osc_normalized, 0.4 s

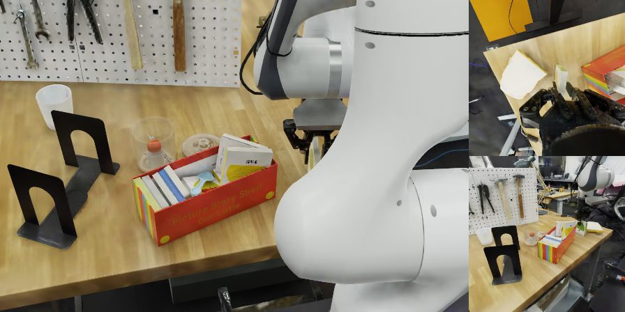R 480 -107 79, -1 0 -100, 23 97 0, 31. Camera -344 255 869, 73 -17 -66, -23 -97 0

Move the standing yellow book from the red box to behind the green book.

[-0.002, -0.001, 0.062, -0.006, 0.001, 0.001, 0.20]
